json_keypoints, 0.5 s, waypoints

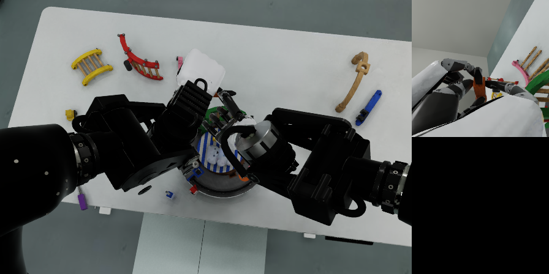R 469 4 166, 91 40 -15, -6 -24 -97, 14, tips -25 137 200, -32 171 214, -39 127 163, -60 130 156, -82 134 150. L 472 34 155, 4 -4 -100, 94 -33 5, 16, tips 28 118 189, 30 171 199, 37 127 148, 58 132 142, 80 136 135. Camera 184 -1 773, 29 4 -96, 9 -100 -1
{"right": {"points": [360.8, -43.7, 183.6, 470.4, 8.1, 182.3, 468.5, 0.0, 149.0], "thumb": [-25.2, 137.1, 199.7], "index": [-32.5, 170.8, 213.8], "middle": [-39.0, 127.4, 163.1], "ring": [-60.3, 130.3, 156.1], "little": [-81.6, 133.8, 150.4]}, "left": {"points": [467.2, 38.9, 275.1, 488.2, 28.1, 156.1, 454.8, 39.9, 154.4], "thumb": [28.2, 117.9, 188.9], "index": [30.4, 171.0, 199.2], "middle": [36.9, 127.0, 148.2], "ring": [58.4, 132.0, 141.5], "little": [79.6, 136.0, 134.9]}}

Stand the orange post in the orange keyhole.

{"right": {"points": [359.8, -43.5, 182.4, 469.0, 6.4, 174.1, 467.9, 1.8, 154.7], "thumb": [-25.2, 137.0, 199.7], "middle": [-38.9, 127.4, 163.0]}, "left": {"points": [467.5, 38.4, 276.5, 498.2, 24.0, 158.1, 446.3, 42.5, 155.3], "thumb": [28.1, 114.6, 189.2], "index": [30.1, 179.4, 199.9], "middle": [36.9, 127.0, 148.1]}}
